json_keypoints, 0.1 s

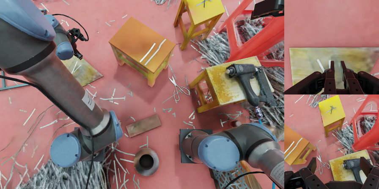R 377 -338 615, 48 -2 -88, -1 -100 2, 88. L 520 415 109, 0 0 -100, -64 -77 0, 15. Camera 80 -9 940, 23 2 -97, 2 -100 -2
{"right": {"points": [318.8, -334.8, 720.0, 377.0, -283.8, 613.7, 376.2, -391.4, 616.1]}, "left": {"points": [519.8, 414.8, 229.4, 509.0, 401.3, 109.3, 531.2, 428.1, 109.4]}}

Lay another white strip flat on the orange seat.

{"left": {"points": [503.5, 452.6, 161.3, 491.5, 439.4, 41.4, 513.7, 465.5, 41.2]}}
